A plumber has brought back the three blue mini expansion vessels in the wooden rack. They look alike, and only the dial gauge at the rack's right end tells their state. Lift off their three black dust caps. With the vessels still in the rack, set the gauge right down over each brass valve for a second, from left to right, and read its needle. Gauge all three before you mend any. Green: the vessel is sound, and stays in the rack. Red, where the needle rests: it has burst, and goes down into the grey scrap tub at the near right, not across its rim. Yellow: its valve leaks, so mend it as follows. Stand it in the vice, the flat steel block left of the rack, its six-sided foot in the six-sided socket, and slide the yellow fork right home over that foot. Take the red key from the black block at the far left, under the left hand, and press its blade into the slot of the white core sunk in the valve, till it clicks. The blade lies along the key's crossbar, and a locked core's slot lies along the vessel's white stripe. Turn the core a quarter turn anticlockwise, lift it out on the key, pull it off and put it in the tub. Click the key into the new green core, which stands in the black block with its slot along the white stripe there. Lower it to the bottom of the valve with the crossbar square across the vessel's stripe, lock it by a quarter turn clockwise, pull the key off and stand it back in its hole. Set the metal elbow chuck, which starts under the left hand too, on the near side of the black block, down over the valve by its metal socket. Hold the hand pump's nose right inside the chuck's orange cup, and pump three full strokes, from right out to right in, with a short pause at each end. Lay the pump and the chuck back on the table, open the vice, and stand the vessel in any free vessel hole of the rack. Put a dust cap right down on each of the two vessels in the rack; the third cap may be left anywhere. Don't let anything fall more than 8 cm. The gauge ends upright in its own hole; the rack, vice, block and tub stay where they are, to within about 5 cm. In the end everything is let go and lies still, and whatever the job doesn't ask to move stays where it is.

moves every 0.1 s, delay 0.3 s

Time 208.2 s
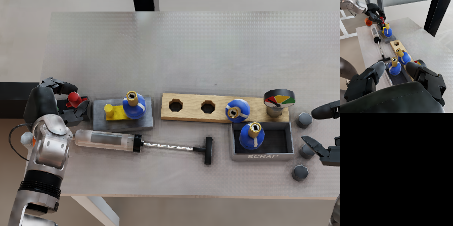C567 R551670317418542540544500590038e548672252 L442699345559564549435501576030e437666272

L500499501501500500506
L500499501500500500505
L500500500500493500505
L500500500500486500505
L500499501500481500505
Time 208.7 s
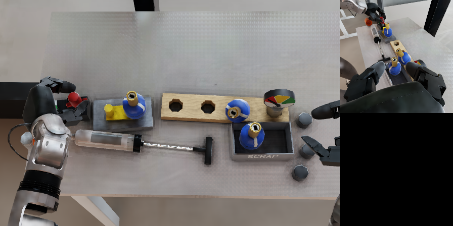C567 R551670317418542540544500590038e548672252 L442698346559563550435501576033e438666272

L498500500499479500505
L498500500499479500505
L498499500500479500505
L497499500500479501500
L499499500500480501500
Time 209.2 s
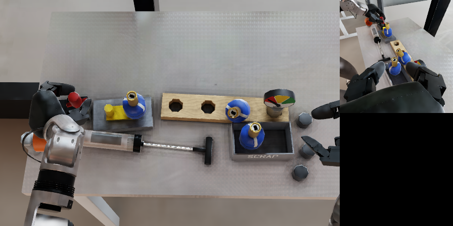C567 R551670317418542540544500590038e548672252 L442699346547564562419502559034e444668273

L498500500499487501500
L499500500499495502500
L499500500499499502472
L502499501500501502472
L502499501500501501479
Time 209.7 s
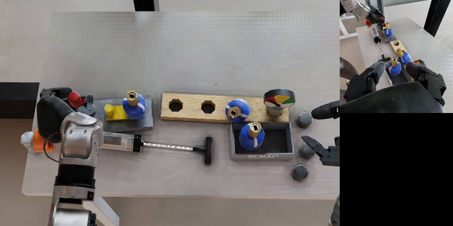C567 R551670317418542540544500590038e548672252 L442699346529563572406503535034e452670275

L503499501500501501490
L503499501500501501490
L502499501500501501490
L501499501
hold
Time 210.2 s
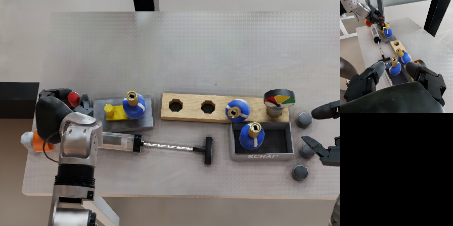C567 R551670317418542540544500590038e548672252 L441699346528564572406502534021e452670275

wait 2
R500493500
R500486500
R496482501501499496500
R493484503501499491500
R488495505502497485500
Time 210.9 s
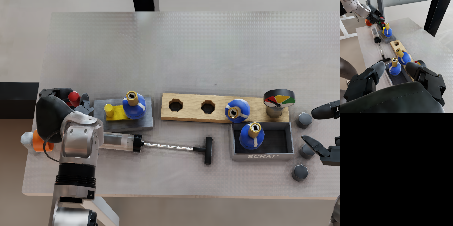C567 R551669317418542539544501590038e549672252 L441699346527564571406502535021e452670276

R485504507502496480500
R483511508503496477500
R482512509504496476500
R482513509504496475500
R482513509504496475500
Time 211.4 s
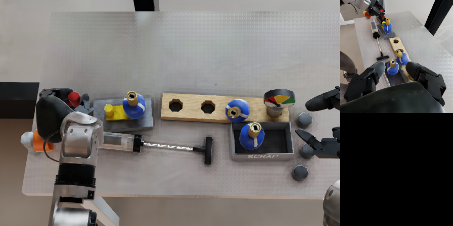C567 R547666319426555537539491591038e552670254 L441699346528564571406502535021e452670276

R483513508504496475500
R483513509504496476500
R483513509504496475500
R483513509504496475500
R484514509504496475500
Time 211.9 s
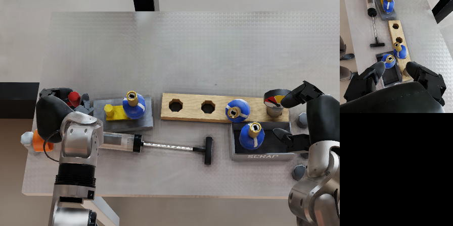C567 R539672323447577536527475593038e551670255 L441699346528564571406502535021e452670276

R485513509504497475500
R484513509504497475500
R483513509504497475500
R483513509504496475500
R484513509504496475500
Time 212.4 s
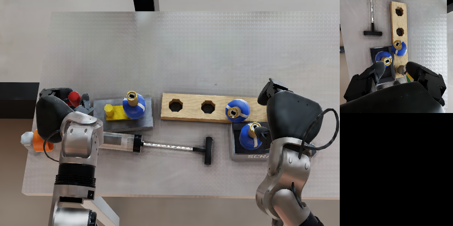C567 R532678326474590536509465593038e550670259 L441699346528564571406502535021e452670276

R484513509505496476500
R485511508505497478500
R489507506504498483500
R491504505504498486500
R492504505503498489500
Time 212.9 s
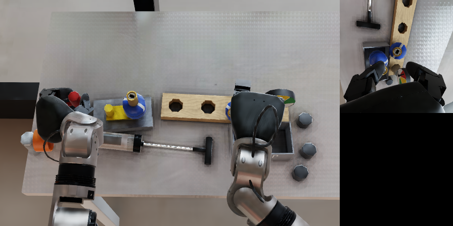C567 R524684330504592539490462592038e545671264 L441699346528564571406502535021e452670276

R492504505503498490500
R494502504503499492500e498496511
R496502503503499495500e500496510
R497504502
R498508501
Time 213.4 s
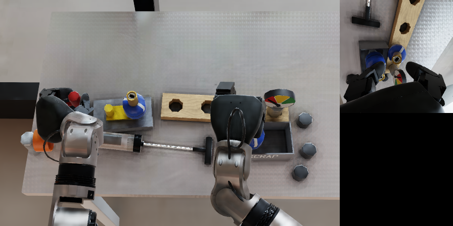C567 R521687331519589541480463590038e541671266 L441698346528564571406502535021e452670276

R499505502
R498502501
hold
R498498501
R498498501
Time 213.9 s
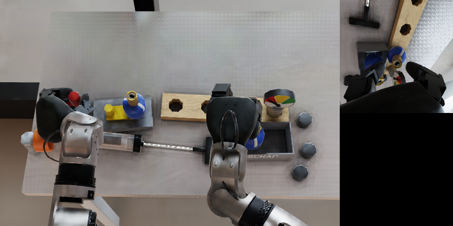C567 R520690332522588542478462590038e541671268 L441698346528564571406502535021e452670276

R498498501
R499498501
R500498501
R500498501
hold
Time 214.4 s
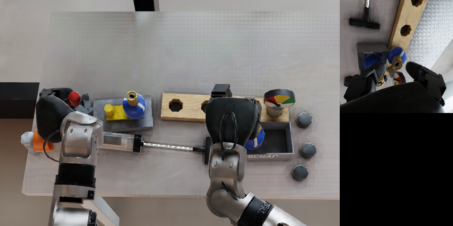C567 R520690332522588542478462590038e541671268 L441698346528564571406502535021e452670276

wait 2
R502504504
R503507506500500499500
R504511507
R503508504
R503507503
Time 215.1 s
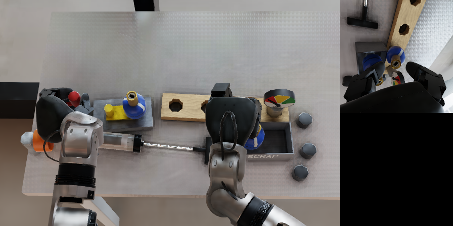C567 R520690333522587544477461589038e541671268 L441698346528564571406502535021e452670276

R502506503
R503508504
R503509504
R503508504
R501505502
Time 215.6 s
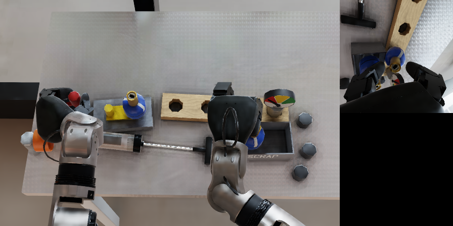C567 R521693334523587544477461589038e540671269 L441698346528564571406502535021e452670276

R500503501
R500501501500500501469
R500501500500500501469
R500501500500500501477
R500501500499500500491
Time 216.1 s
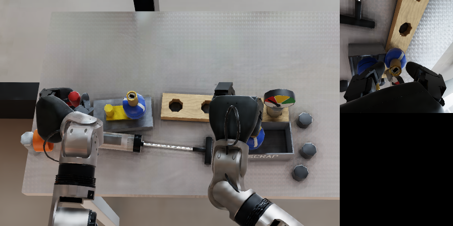C567 R522695335523587544477461589036e539671269 L441698346528564572406502535021e452670276

R500501500499500500492
R500501500499500500492
R500501500500500500492
hold
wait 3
R502499503494500504490
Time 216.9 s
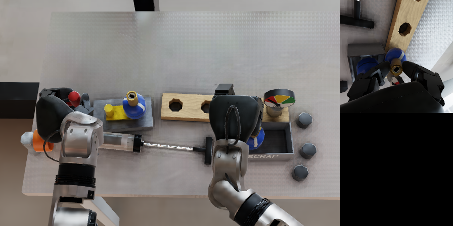C567 R522695336523587544477461589019e539671269 L441698346528564572406502535021e452670276

R505498507488500507490
R506497509483500511490
R508497510482500512490
R509496511482501512490
R510496511484501511490
R508496508489502508490
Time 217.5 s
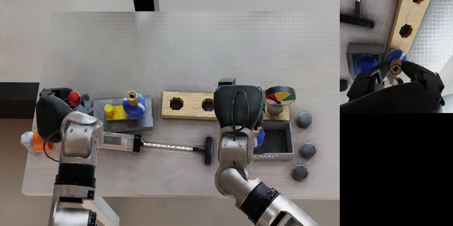C567 R523695338515594531480472594019e541669272 L441698346528564572406502535021e452670276

R508497507491502507490
R508498507490502506490
R510498508489501507490
R510498505492502505490
R510500504492502504490
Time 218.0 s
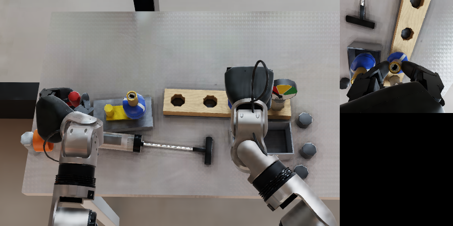C567 R525694342501599512482488598019e544665277 L441698346528564572406502535021e452670276

R510502504492503504490
R509502503494502503490
R509503501497503501490
R508502500498503500490
R508502500499503499490
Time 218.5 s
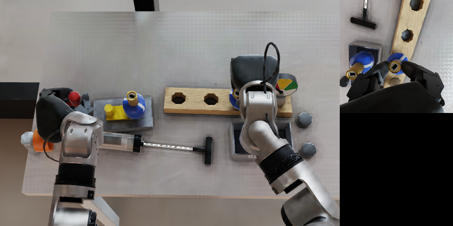C567 R526693345493600500482498598019e544662281 L441698346528564572406502535021e452670276

R508502499499503499490
R508501499499503499490
R507501499
R506501500
R504501500
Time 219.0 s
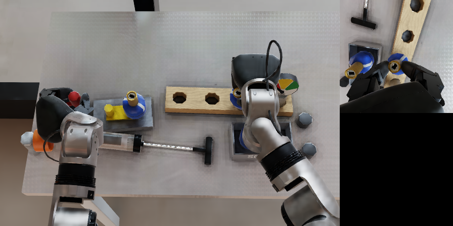C567 R526693345492600499482499598019e544661282 L441698346528564572406502535021e452670276

R503501500
hold
hold
hold
hold
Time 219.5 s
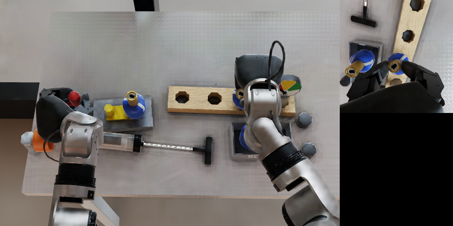C567 R528694345492600498484500599020e545661281 L441698346528564572406502535021e452670276

R500500499505499497490
R500500497510499493490
R498500496515499491490
R496498497517498490490
R493498497518498490490
R492499496518497490490
R491499495517497490490
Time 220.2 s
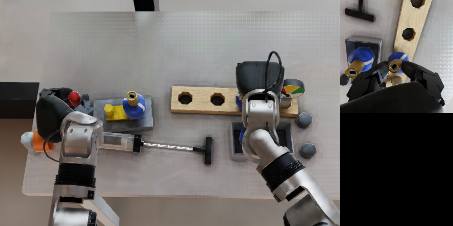C567 R529695343501600509485491598019e545664278 L441698346528564572406502535021e452670276

R491500495517497490490
R490500495516497491490
R490503493515496491490
R491506493508497494519
R492505495503498498520
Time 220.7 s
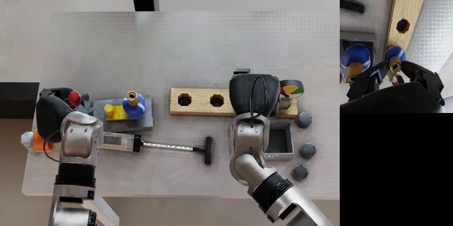C567 R529693342517592535481468593019e544668273 L441698346528564572406502535021e452670276

R493505497499498500515
R491503498499497501510
R490501498499497502507
R490500499499497502506
R491500499500497502506
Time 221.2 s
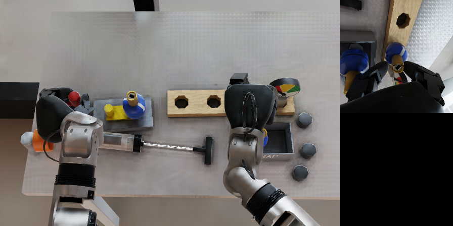C567 R529694341524587544478461589026e542669271 L441698346528564572406502535021e452670276

R493500500500498501505
R494500499500499501505
R494501499
R497500499
hold
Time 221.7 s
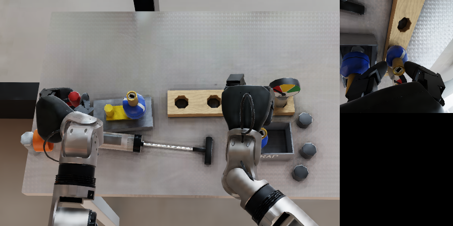C567 R527695340522587543476462589029e542670270 L441698346528564572406502535021e452670276

R502499500501500499478
R502499501501500499478
R502499501501500499484
R502500500500501499494
R503499501
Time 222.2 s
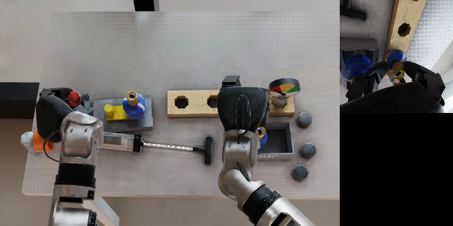C567 R526695340521588544476461589021e541670270 L441698346528564572406502535021e452670276

R503499501
R502499501
R502499501
hold
hold
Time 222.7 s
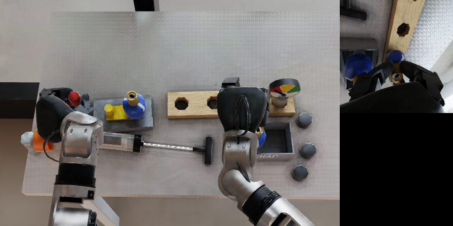C567 R526695340521587544475462589009e541670270 L441698346528564572406502535021e452670276

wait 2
R500493500
R500487500
R499481500
R496479501501499502500
R496480502498499505500
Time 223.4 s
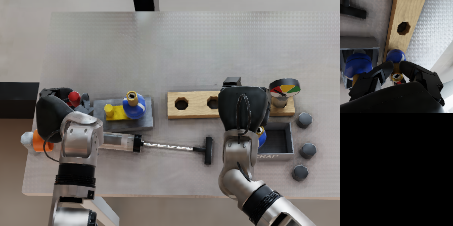C567 R527695340523588542476463590009e541670271 L441698346528564572406502535021e452670276

R498484503494499509500
R499488503490499513508
R499492503487499516508
R500492504485500518511
R500492504485500518510
